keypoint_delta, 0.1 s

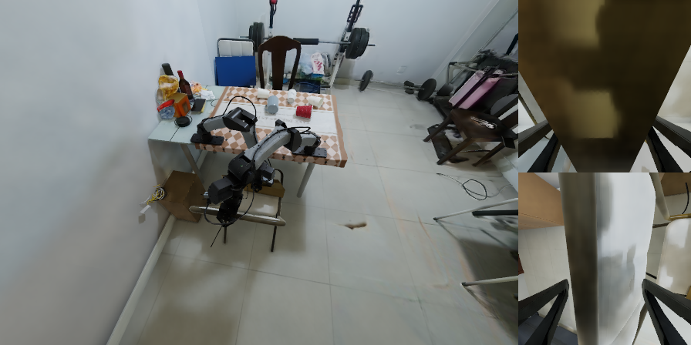R -126 665 266, -28 92 -28, 14 33 93, 98. L -6 940 586, 0 100 0, -15 0 -99, 98. Camera 737, 0 81 59, 100 0 0

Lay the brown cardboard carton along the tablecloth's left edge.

R501498500498501502498499503 L500500500499501496500501505
